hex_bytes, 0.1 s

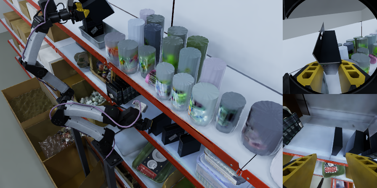R 14 956 875, 61 49 63, 75 -9 -65, 67. L -284 499 1218, 96 -14 25, 28 22 -93, 31. Camera 1118, 0 67 75, 100 0 0

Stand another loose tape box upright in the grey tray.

80481F80D7D280382B46F77C6BB80B93575E7F9FFF
